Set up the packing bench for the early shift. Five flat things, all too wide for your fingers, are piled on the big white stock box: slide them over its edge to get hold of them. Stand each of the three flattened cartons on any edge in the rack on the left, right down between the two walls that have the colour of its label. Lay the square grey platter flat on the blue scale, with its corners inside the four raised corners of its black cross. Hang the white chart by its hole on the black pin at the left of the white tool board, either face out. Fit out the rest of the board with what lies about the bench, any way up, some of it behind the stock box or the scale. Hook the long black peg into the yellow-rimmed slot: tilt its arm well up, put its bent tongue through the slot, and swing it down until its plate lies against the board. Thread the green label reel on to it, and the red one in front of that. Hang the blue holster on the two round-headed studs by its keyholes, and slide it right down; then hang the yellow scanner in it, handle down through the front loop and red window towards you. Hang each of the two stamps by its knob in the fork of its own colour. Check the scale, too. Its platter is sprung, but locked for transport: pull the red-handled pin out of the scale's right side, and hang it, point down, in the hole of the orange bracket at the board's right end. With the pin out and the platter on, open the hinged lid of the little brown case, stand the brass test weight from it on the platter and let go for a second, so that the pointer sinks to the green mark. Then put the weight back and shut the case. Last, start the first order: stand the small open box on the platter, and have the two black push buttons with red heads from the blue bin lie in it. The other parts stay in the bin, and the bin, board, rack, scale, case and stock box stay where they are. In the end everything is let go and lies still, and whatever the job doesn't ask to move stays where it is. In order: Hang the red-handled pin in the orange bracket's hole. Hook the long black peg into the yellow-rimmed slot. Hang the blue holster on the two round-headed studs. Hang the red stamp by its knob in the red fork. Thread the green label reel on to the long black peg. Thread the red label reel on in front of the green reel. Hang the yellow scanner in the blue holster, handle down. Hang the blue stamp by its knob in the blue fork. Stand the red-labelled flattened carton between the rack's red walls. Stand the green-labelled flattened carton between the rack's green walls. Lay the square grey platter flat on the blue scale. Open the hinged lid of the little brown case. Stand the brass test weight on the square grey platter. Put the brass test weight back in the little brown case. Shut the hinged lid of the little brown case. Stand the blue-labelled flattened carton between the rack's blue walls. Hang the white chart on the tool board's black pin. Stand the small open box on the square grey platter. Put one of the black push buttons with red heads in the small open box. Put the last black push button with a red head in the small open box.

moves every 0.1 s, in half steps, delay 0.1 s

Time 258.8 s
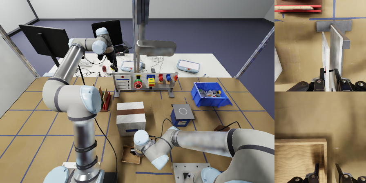C547 R506730307500600500599500487029 L458654451517599501500499600017

hold
R501502498500500500483
R501502498500500500495
hold
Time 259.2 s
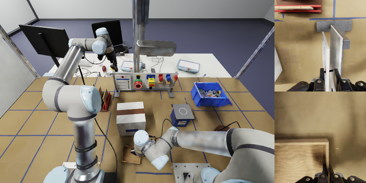C547 R506730307500600500599500487004 L458654451517599501500499600017

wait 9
R501478498
R501458498
R507418499499500497496
R510382503498498495496
